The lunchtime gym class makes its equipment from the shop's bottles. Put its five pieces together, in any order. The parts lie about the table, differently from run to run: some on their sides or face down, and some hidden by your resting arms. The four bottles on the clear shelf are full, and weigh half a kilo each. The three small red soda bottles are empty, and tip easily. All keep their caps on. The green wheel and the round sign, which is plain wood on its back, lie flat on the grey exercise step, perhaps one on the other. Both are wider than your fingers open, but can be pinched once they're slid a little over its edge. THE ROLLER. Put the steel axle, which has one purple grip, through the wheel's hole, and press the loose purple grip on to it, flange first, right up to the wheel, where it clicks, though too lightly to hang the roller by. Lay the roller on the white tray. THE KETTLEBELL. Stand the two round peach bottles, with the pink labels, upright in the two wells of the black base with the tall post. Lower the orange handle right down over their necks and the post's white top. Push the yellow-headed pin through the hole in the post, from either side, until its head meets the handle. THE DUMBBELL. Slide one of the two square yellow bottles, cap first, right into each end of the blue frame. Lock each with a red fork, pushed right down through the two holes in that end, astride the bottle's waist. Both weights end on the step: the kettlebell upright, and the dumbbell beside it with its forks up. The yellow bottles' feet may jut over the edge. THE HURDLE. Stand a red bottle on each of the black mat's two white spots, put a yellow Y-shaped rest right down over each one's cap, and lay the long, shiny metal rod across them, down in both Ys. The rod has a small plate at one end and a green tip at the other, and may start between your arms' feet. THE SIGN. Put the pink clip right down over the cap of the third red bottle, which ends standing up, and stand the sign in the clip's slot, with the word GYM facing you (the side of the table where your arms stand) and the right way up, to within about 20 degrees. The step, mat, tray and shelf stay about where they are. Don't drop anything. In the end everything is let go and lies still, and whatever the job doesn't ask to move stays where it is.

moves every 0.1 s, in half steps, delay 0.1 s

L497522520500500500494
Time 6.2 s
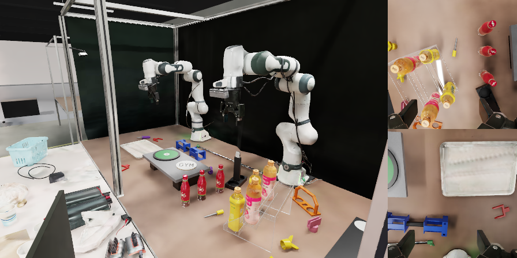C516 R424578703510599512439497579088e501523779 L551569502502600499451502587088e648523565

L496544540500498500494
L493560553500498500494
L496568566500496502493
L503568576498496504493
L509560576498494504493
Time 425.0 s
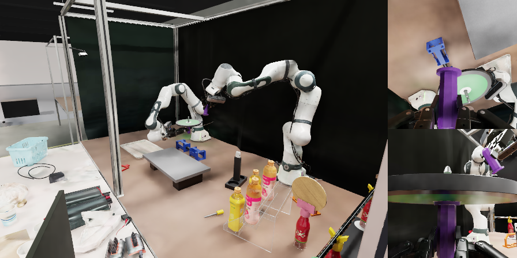C516 R496622672595473482482501402028e462553753 L526573634468581549406481470027e665520580

R496508502 L426474573532500496490
R498508502 L419480579534502496490
R498508502 L409490586532502496490
R496508502 L403500588530500496490
R496508502 L401504590530500496490
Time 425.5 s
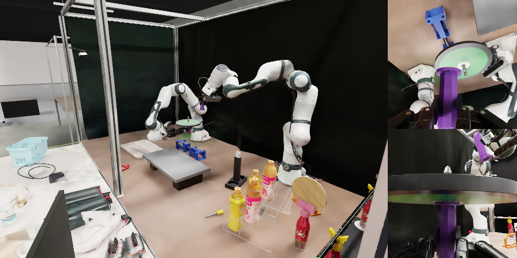C516 R496622672594473482481501402028e462553753 L520566646469570564407489466027e658521581

R496508502 L418508569522500499490
R496508502e485510509 L420510569520502499490
R496508502e485510509 L418510575520500499490
R494506502 L415508585522500499490
R494504500 L426510571516500499490
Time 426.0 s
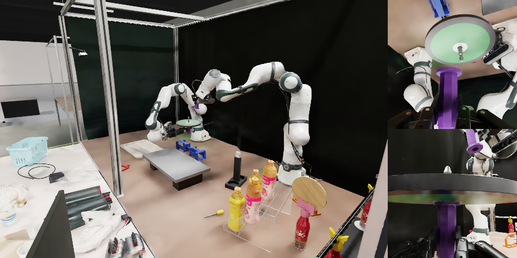C516 R496623672595473482482500402028e461553754 L510566658469561573407495465027e647523583

R494504500 L422518573516502499490
R496504498 L418522575518500499490
R498504498 L424520569516500499490
R498502498 L430534562514500499490
R498502496 L435540554512500499490
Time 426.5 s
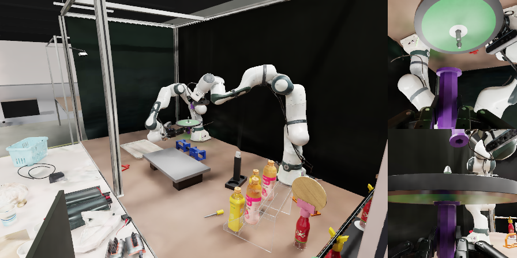C516 R496623672595473482482501402028e460554755 L502568669470555578407499465027e637526585

R496502496 L446534539510500499490
R496502496e488506507 L456536527508500500490
R496502498e489508509 L463536518
R494500498 L469538514
R494500498 L471538512
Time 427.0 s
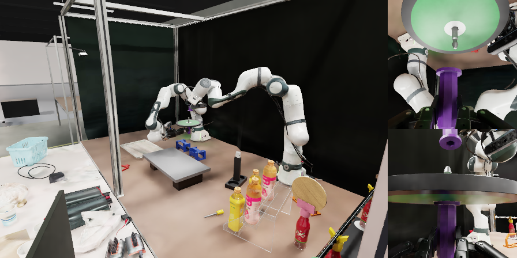C516 R496623672595473483482500402028e460554755 L498574673470553580406501465027e631529587

R494502498 L473538512
R496502496 L477532509
R498502496 L479532509
R498500496 L479534509
R496500496 L481534509
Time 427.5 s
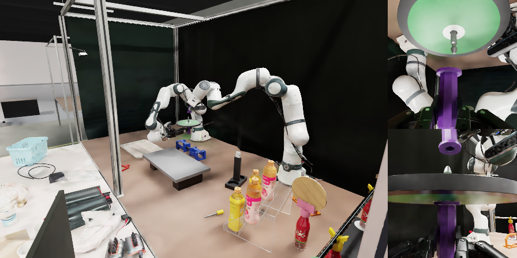C516 R496623672595473483482500402028e459554756 L497577674471552580406500465027e630529587

R496500496 L480536507
R496500496 L480536507
R496500496 L480530507
R496500496e490506507 L480526507
R496500496e490506507 L480522507
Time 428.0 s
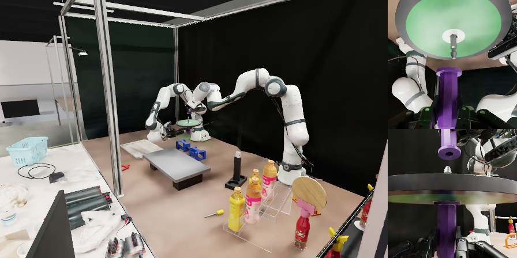C516 R496623672595473483482500402028e459554756 L497579674471552580406500465027e629530588

R496500498 L482520507
L482520507
L482518505
L484514503
L484510503
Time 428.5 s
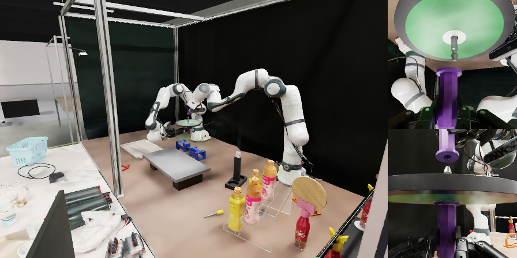C516 R496623672595473483482500402028e458555757 L497580674470552580406501465027e629530588

L486510503
L486510503
L486510503
L486510503
L486510503
L486508503
L488504501
L490498503
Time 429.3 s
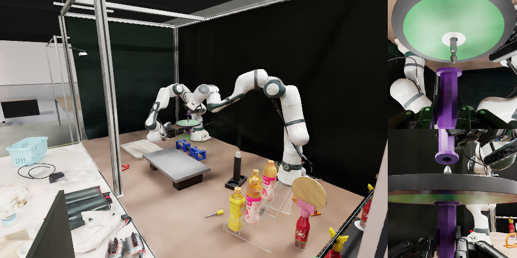C516 R496623672595473483483500402028e458555756 L496582674470552580407501465027e628531588

L492494502
L492492504
L492492504
L492492502
L492492502
L492492502
L492492502
L492492502
L494494504
L496496504
L498500502
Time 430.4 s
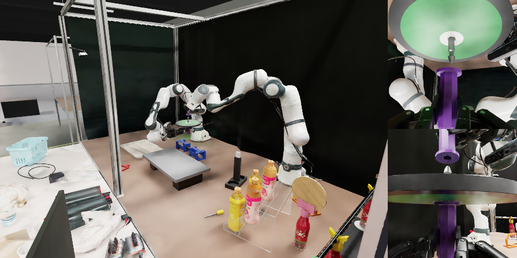C516 R495623672595473483483500402028e458555756 L495582674470551580407501464027e627531588

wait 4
L500502500
L498504500
L498506500
L496506498502500498490
L496506498
L498506498
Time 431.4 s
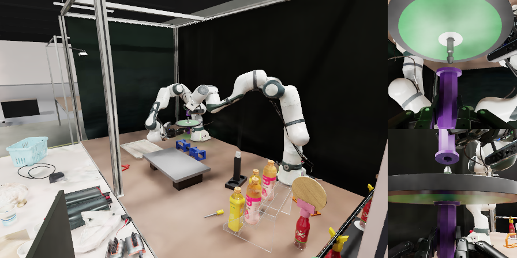C516 R496623672595473483483500402028e458555756 L494583674470551581407502464027e626531588

L498506498502502498490
L498506498
L500508500
L502508500
L504508502
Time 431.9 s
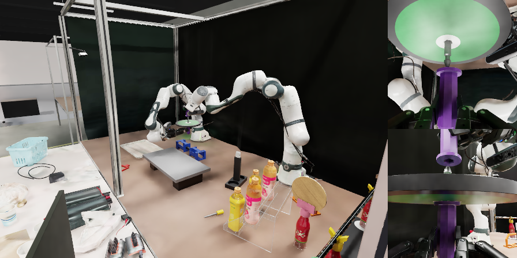C516 R496623672595473483483500402028e458555756 L493584674470551581407502464027e625532588

L504508502
L506508502
L506510502
L506510500
L506512500
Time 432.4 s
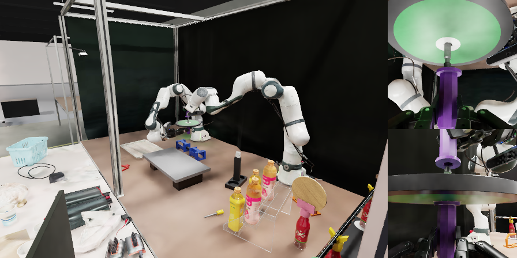C516 R496623672595473483483500402028e458555757 L493585674470550581407503464027e625532588

L506512500
L506512500
L506512498
L506512498
L506512498
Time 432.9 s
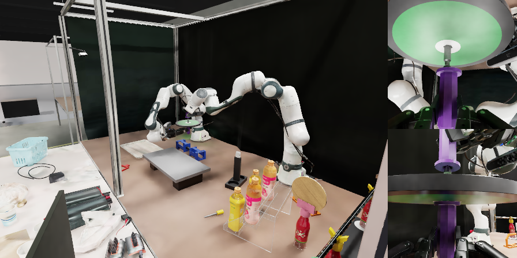C516 R495623672595473483483500402028e458555757 L493587674471550581407503464027e624533588

L508512498
L508510498
L508510498
L508510498
L508510498
L508510498
L508510498
L508508498
L506506498
L504500496
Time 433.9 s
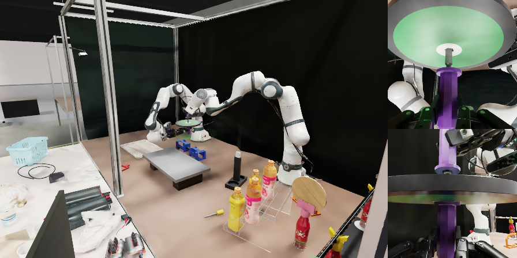C516 R495623672595473483483500402028e458555757 L494588674471550581406503465027e624533588

L502498498
L502496498
L502496498
L502496498
L502496498
L502496498
L502496498
L502496498
L502496498
L502500498
L502504498
L502506498
L502510498
L502514498
L502516498
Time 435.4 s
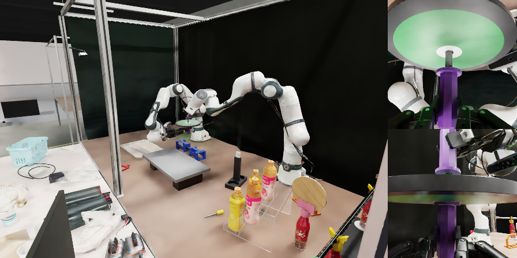C516 R496623672595473484483500401028e458555757 L494589674471550582406503465027e624533588

L502520498
L500522500
L500526500
L498528500
L498530500
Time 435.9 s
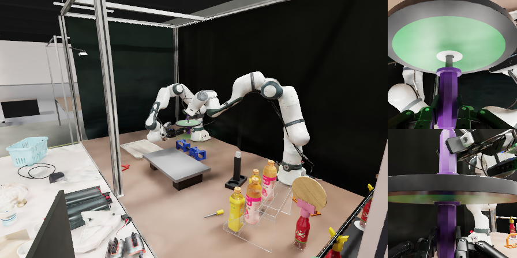C516 R496623672595473484483500401028e458555756 L494591674471550582406503465027e624533588

L498532500
L498526500
L496522500
L496518500
L496518500
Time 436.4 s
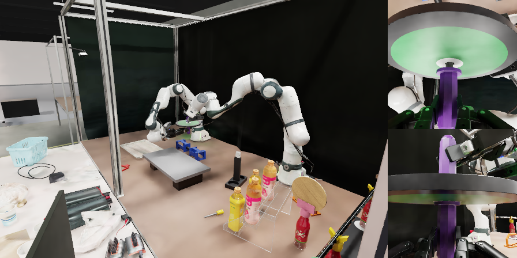C516 R496624672595473483483500401028e458555756 L494594674471550582406503465027e623533588

L496520500
L496522500
L496524500
L496526500
L496528500
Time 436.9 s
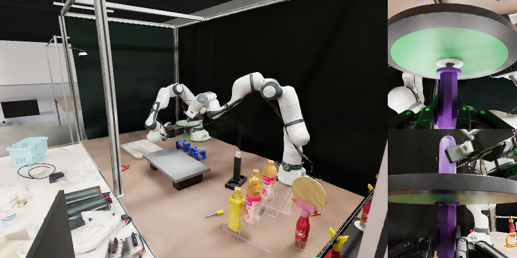C516 R496624672595473483483500402028e458555756 L494595674471550582406503465027e623533588

L498528500
L498526500
L498526500
L498526500
L498524500
L498524500
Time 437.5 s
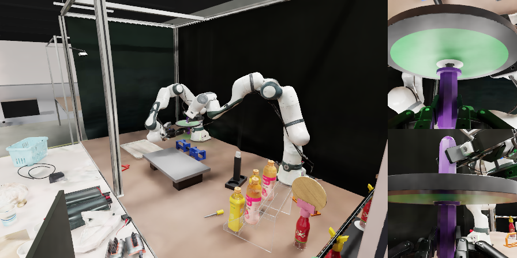C516 R495624672595473483483501402028e458555756 L494595674471550582406503465027e623533588

L498522500
L498518500
L498514500
L498506500
hold
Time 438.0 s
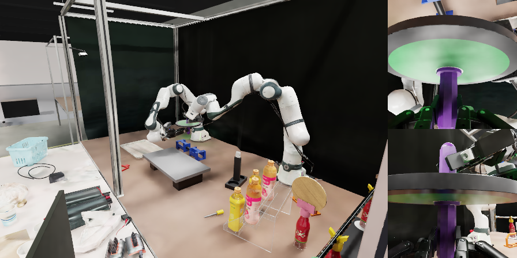C516 R495624672595473483483500401028e458555756 L494598674471550582406503465027e622534588

hold
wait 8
L498504500500500500520
L498504500500500500520
L498504500500500500520
L498502500500500500515
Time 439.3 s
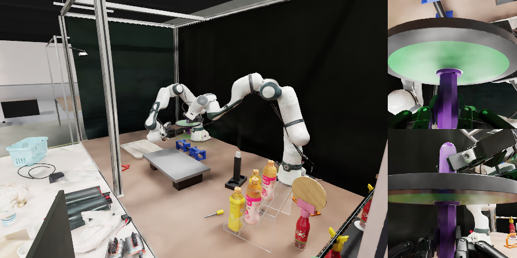C516 R496623672595472484483500401028e458555756 L494599674471550581407503465038e622534588

R500506498 L500492502
R500508498 L502484502
R500508498 L502480502
R500508498 L502480502
R500508498 L502480502
R500508498 L502480502
R500508498 L502480502
R500506498 L502482502
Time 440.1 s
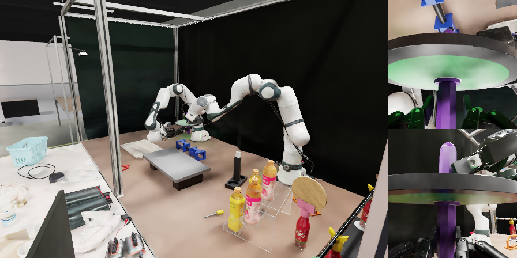C516 R496623672595472484483500401028e458555757 L494600674471551581407503464047e621535588

R500504498 L506484496
L507486490
L513484481
L516480473
L524474458
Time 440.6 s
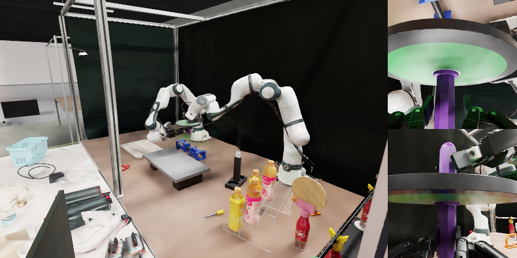C516 R495623672595473483483500402028e458555757 L493598673470550581407502464047e622534588

L533470448
L542466435
L548464429
L548470435
L549464441
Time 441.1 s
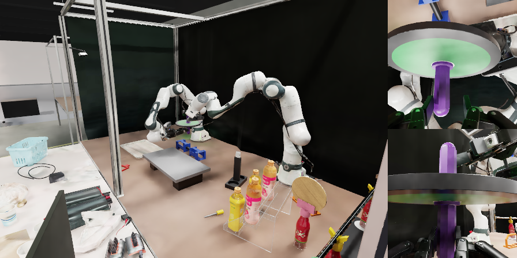C516 R495623672595473483483500402028e458555757 L494591665469549582407502463047e626531585

L547460447
L545460455498502494500
L542466459498502494500
L538482470498502492500
L533496478497502490500
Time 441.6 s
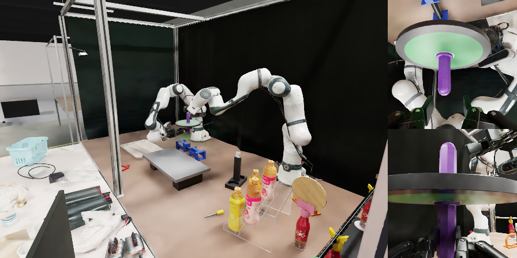C516 R495623672595473483483500402028e458555757 L497583658469548582407500464047e632528583

L529506484497500490500
L527510486497500490500
L527508486497500490500
L525506486497500490500
L525504486497500490500
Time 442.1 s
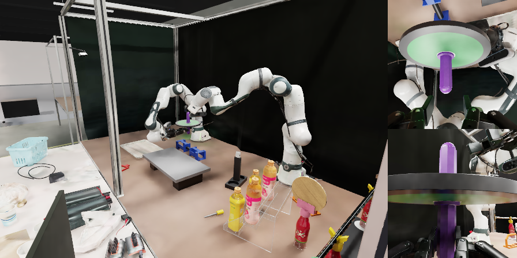C516 R495623672595473483483500402028e458555757 L497582658469548582407500464047e633528582

L525504486498500492500
L525504486498500492500
L525504486498500492500
L525504486498500492500
L525504486498500492500
L523504489498500492500
L518502493498500494500
L510500497
L506500500
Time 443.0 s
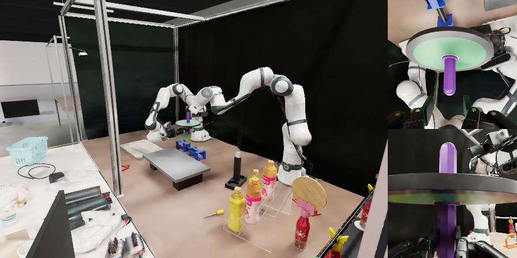C516 R495623672595473483483500402028e458555757 L500583656470550582407502465047e635527582

hold
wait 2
R475498514500502502490 L517508477498500496500
R450496527502504504490 L531512452496500494500
R428492540504506504490 L544516429494498494500
R440488538 L539510442496498496500
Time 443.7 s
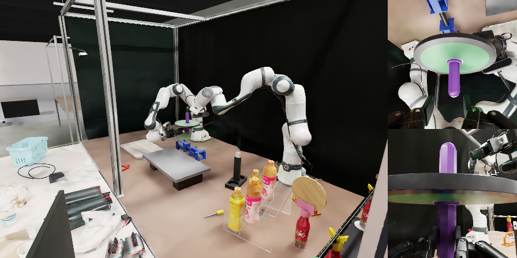C516 R492624673595474481481501402028e458555757 L502584652472551581407504465047e637526581

R435496544504504504490 L542508439494498496500
R433504546506504504490 L546510439492500496500
R425512551508504506490 L552514431492500496500
R440508542508502502490 L539510446494498496500
R437510544508504504490 L541510443494498496500
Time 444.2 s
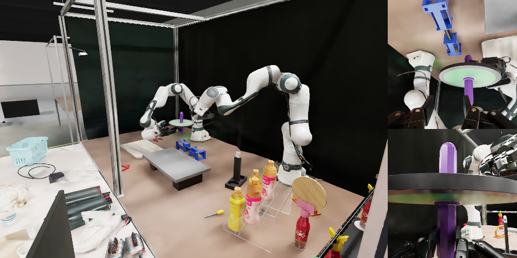C516 R480625679594478475475502403028e456554762 L510587640473556578407506463047e644523579

R435514544510504503490 L542512439492498496500
R425520549512506505490 L548514431490498495500
R442512540510504503490 L537508448494498496500
R438514542510506503490 L539506446492498496500
R435516546512508505490e482502539 L541508441490498495500
